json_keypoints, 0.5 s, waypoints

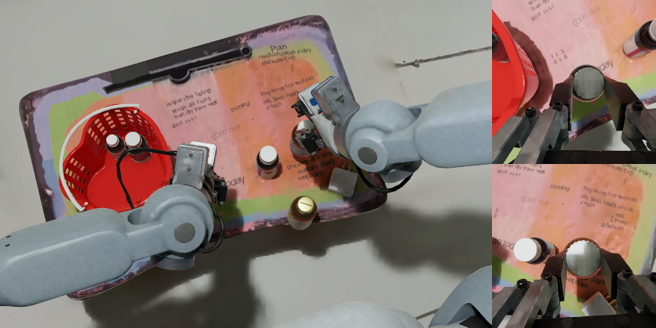R 410 -185 147, 40 13 -91, 31 -95 0, 32. L 385 11 143, 38 -20 -90, -46 -89 0, 28. Camera 109 32 1204, 25 -9 -96, -33 -94 0
{"right": {"points": [362.0, -200.0, 255.9, 402.5, -160.2, 147.1, 418.4, -209.1, 147.2]}, "left": {"points": [339.1, 34.2, 251.7, 374.0, -10.9, 143.4, 396.2, 31.9, 143.4]}}

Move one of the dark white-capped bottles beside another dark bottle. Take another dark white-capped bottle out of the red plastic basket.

{"right": {"points": [366.1, -186.2, 212.3, 411.8, -163.7, 103.2, 416.9, -183.0, 103.2]}, "left": {"points": [332.7, 29.6, 200.2, 371.8, -3.7, 91.3, 381.8, 13.6, 91.4]}}
